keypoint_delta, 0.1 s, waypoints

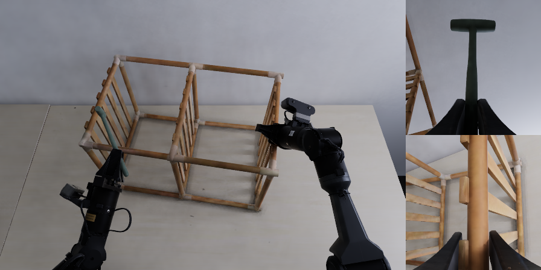R 186 731 445, -26 79 56, 92 38 -11, 23. L -208 621 325, 20 -26 94, 7 -96 -28, 12. Camera 1056, -1 85 52, 100 1 0

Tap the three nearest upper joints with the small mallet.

R512485511508509490468487506 L529478485560496471564472469
